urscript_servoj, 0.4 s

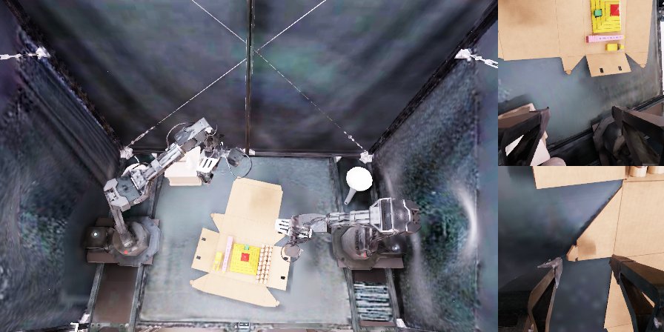R joints -8 -4 46 -2 37 -86, 53 -173 33, 4 16 -99, 18 97 17, 47. L joints 37 15 -34 -20 118 42, 178 132 317, -35 -1 -94, -91 24 33, 68. Camera -224 7 1250, 43 -1 -90, 1 -100 2
servoj([-0.1403, -0.0635, 0.8005, -0.0302, 0.6463, -1.4934]) # right
rq_move(82) # right
servoj([0.6481, 0.2692, -0.5923, -0.3420, 2.0659, 0.7322]) # left
rq_move(2) # left

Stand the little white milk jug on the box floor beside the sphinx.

servoj([-0.1462, -0.0304, 0.8214, -0.0158, 0.6198, -1.5036]) # right
rq_move(80) # right
servoj([0.8075, 0.1582, -0.3835, -0.1916, 1.8740, 0.4971]) # left
rq_move(0) # left
